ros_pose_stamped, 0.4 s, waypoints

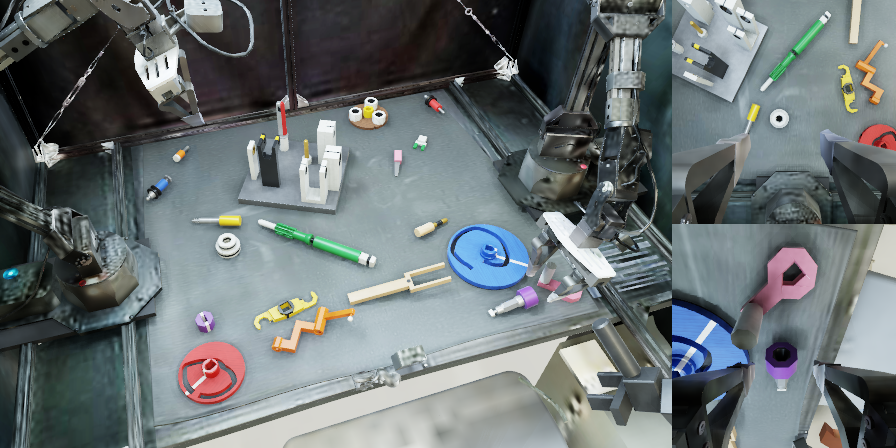R -257 -291 53, -3 31 -95, -100 -6 1, 51. L 19 236 354, 0 -39 -92, -100 0 0, 51. Camera -712 228 864, 64 -19 -74, -29 -96 0
right_pose: {position: {x: -0.2572, y: -0.2909, z: 0.0534}, orientation: {x: -0.718, y: 0.678, z: 0.118, w: 0.102}}
right_gripper: {position: 0.0509}
left_pose: {position: {x: 0.0190, y: 0.2363, z: 0.3542}, orientation: {x: 0.693, y: -0.694, z: 0.141, w: 0.138}}
left_gripper: {position: 0.0507}

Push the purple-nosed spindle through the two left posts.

right_pose: {position: {x: -0.2537, y: -0.2806, z: 0.0090}, orientation: {x: -0.718, y: 0.679, z: 0.114, w: 0.106}}
right_gripper: {position: 0.0498}
left_pose: {position: {x: 0.0191, y: 0.2364, z: 0.3542}, orientation: {x: 0.692, y: -0.695, z: 0.140, w: 0.138}}
left_gripper: {position: 0.0505}
